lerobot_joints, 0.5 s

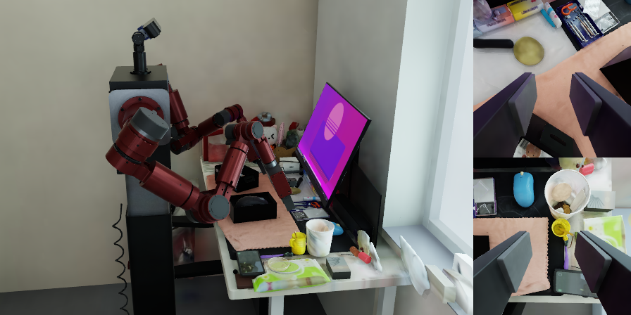R joints 142 -95 53 93 15 -118 -138, 459 -297 175, 40 0 -91, 1 -100 0, 45. L joints -109 -95 137 -105 -3 91 -21, 486 179 106, 42 -31 -85, -50 -86 7, 34. Camera 79 -1767 882, 13 93 -34, 99 -14 0
{"right_j1.pos": 142.3, "right_j2.pos": -95.4, "right_j3.pos": 52.9, "right_j4.pos": 92.8, "right_j5.pos": 14.5, "right_j6.pos": -117.9, "right_j7.pos": -137.8, "right_grip.pos": 58, "left_j1.pos": -108.7, "left_j2.pos": -95.3, "left_j3.pos": 137.0, "left_j4.pos": -105.3, "left_j5.pos": -3.4, "left_j6.pos": 90.5, "left_j7.pos": -21.3, "left_grip.pos": 44}

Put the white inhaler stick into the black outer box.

{"right_j1.pos": 142.3, "right_j2.pos": -95.4, "right_j3.pos": 52.9, "right_j4.pos": 92.8, "right_j5.pos": 14.5, "right_j6.pos": -117.9, "right_j7.pos": -137.8, "right_grip.pos": 57, "left_j1.pos": -104.4, "left_j2.pos": -115.0, "left_j3.pos": 136.5, "left_j4.pos": -66.8, "left_j5.pos": 40.0, "left_j6.pos": 57.7, "left_j7.pos": -62.5, "left_grip.pos": 43}
